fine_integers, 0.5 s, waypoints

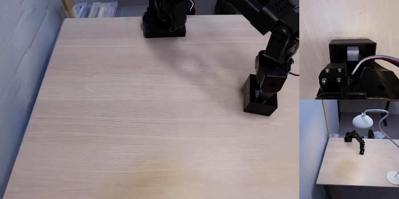R 209 176 24, 12 9 -99, 96 -27 9, 18. Camera 448 -44 408, -52 0 -86, 3 100 -2
20893,17613,2423,-24850,-19021,-2384,1805

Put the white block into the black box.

20936,17631,2310,-24854,-19024,-2319,3305
